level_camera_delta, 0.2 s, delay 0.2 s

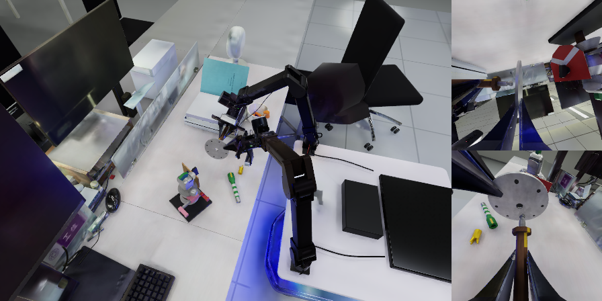R -17 916 799, -41 44 -80, -91 -24 33, 18. L 5 866 699, -86 49 15, -28 -22 -93, 4. Camera 1023, 0 79 62, 100 0 0

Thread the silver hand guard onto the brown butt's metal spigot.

R502498497498499500482 L499501496497499501496
